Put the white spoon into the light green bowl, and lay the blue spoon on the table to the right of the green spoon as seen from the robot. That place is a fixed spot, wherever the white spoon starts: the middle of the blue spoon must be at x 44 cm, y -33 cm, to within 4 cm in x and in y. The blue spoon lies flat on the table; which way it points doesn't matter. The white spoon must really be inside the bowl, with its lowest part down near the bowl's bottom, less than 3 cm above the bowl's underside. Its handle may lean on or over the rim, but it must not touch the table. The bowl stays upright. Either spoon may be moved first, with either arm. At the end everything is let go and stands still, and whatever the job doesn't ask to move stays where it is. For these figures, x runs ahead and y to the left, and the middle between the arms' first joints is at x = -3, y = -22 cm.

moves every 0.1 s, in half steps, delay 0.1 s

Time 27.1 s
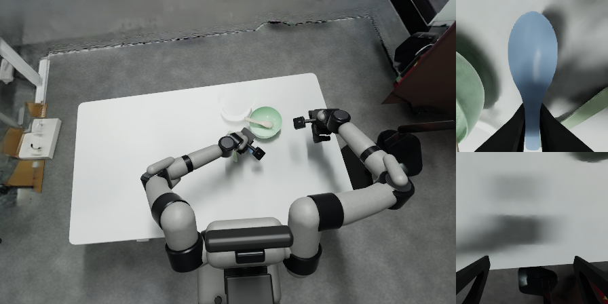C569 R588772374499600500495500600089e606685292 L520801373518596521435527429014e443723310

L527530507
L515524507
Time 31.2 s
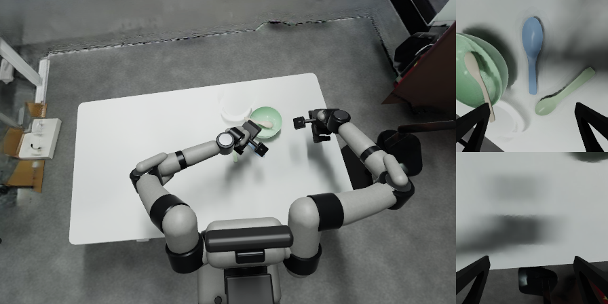C569 R588772374499600500495500600089e606685292 L518779369519596522436529429089e435713309

hold
hold
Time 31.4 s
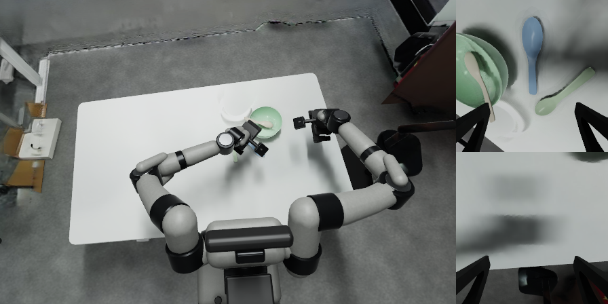C569 R588772374499600500495500600089e606685292 L518779369519596522436529429089e435713309

hold
hold
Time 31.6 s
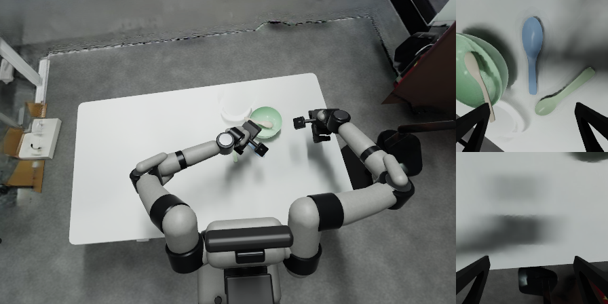C569 R588772374499600500495500600089e606685292 L518779369519596522436529429089e435713309

done
